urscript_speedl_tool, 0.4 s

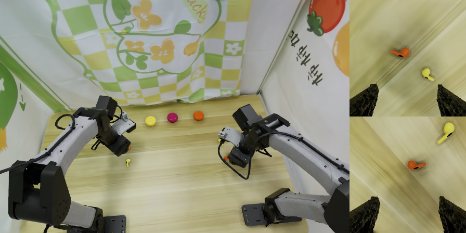R 225 763 302, -13 99 6, 56 3 83, 70. L -221 769 344, 12 99 9, 77 -3 -64, 70. Camera 855, -1 85 53, 100 1 0

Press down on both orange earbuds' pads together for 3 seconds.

speedl(in_tool([0.000, -0.001, 0.000, -0.01, 0.00, -0.01]), a=5) # right
rq_move(65) # right
speedl(in_tool([-0.001, 0.001, -0.001, 0.00, 0.00, 0.00]), a=5) # left
rq_move(65) # left
